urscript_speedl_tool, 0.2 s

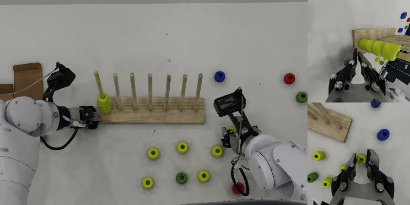R 195 1029 310, -22 81 54, 93 0 37, 28. L -147 1034 344, 62 74 26, 77 -64 -1, 0. Camera 1052, 0 94 35, 100 0 0

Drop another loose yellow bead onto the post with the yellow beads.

speedl(in_tool([0.071, -0.126, -0.100, -0.01, 0.00, 0.00]), a=5) # right
rq_move(219) # right
speedl(in_tool([0.000, 0.000, 0.000, 0.00, 0.00, 0.00]), a=5) # left
rq_move(255) # left
